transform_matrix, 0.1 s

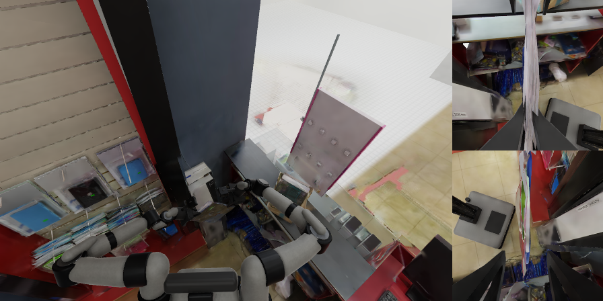R 409 -67 183, -18 53 -83, 94 34 2, 44. L 354 78 175, 28 -73 -62, -93 -36 2, 5. Camera -83 -63 1159, 66 0 -76, 0 -100 0
right matrix: -0.289 0.941 -0.175 0.409 0.776 0.338 0.532 -0.067 0.560 0.018 -0.828 0.183; gripper: 0.044
left matrix: 0.240 -0.931 0.275 0.354 -0.572 -0.365 -0.735 0.078 0.785 0.019 -0.620 0.175; gripper: 0.005

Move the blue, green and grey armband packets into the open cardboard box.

right matrix: -0.295 0.931 -0.215 0.400 0.750 0.365 0.552 -0.040 0.593 0.002 -0.806 0.164; gripper: 0.045
left matrix: 0.220 -0.935 0.279 0.359 -0.557 -0.355 -0.751 0.069 0.801 0.010 -0.599 0.183; gripper: 0.000
